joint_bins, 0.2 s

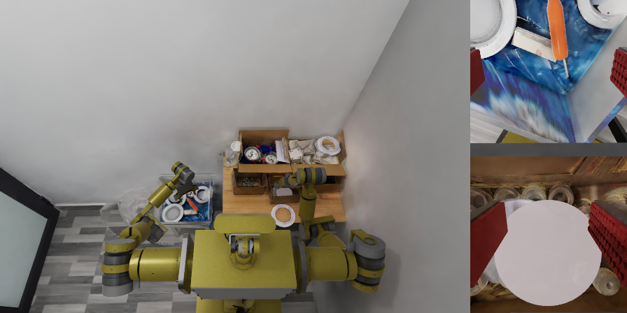R joints 139 -100 -95 -103 -9 132 3, 450 -238 50, 35 -1 -94, -2 -100 0, 57. L joints -118 -86 132 -79 -21 98 -71, 496 310 -175, 0 0 -100, 51 -86 0, 83. Camera -183 30 1258, 56 -1 -83, 0 -100 0

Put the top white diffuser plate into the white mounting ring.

127 126 130 129 125 125 126 178 128 128 128 128 128 128 128 254
